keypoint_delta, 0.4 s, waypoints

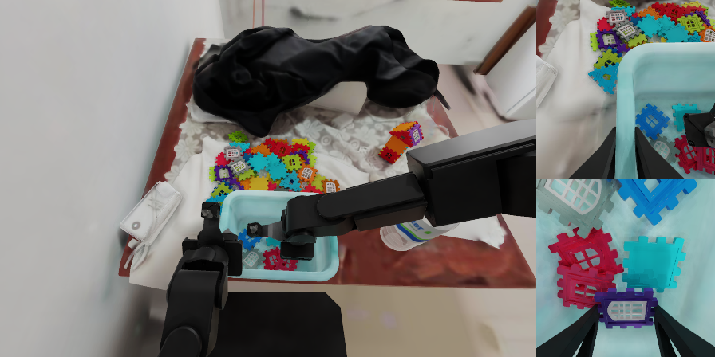R 67 577 148, 0 100 -1, 4 1 100, 52. L -89 489 146, 3 71 70, 100 0 -4, 16. Base. Camera 609, 1 87 50, 100 -1 0

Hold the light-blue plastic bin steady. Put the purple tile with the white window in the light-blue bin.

R500500500499500486501500514 L501501500492499501503498500 B500500500
